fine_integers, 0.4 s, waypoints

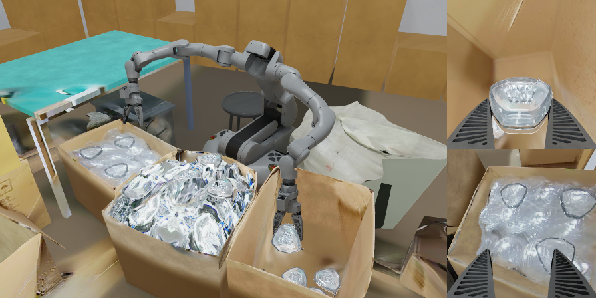R 553 -515 534, 35 27 -90, 30 -94 -16, 119. L 529 595 382, 30 30 -91, 24 -94 -23, 114. Camera 1476 1079 1552, -61 -56 -56, -68 73 0
55300,-51508,53371,-28344,-3860,-5782,11908,52894,59539,38217,-28131,-2857,-4871,11362

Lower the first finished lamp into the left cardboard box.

55067,-60863,44347,-30409,-3754,-4614,11995,50237,63013,22286,-28355,485,-4295,7389
